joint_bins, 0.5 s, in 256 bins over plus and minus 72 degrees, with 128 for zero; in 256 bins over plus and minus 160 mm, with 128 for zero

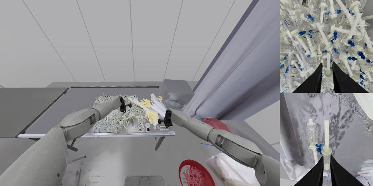R joints -41 -36 70 66 19 -28 71, 549 -238 19, -17 -2 -99, 99 0 -17, 12. L joints 61 29 -89 -45 11 21 56, 709 244 76, 2 -11 -99, -98 -18 0, 19. Torso joints -37. Base. Camera 156 61 877, 74 0 -67, 0 -100 0

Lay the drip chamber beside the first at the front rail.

128 129 128 127 128 129 127 0 127 127 128 130 128 127 128 55 128 128 128 128
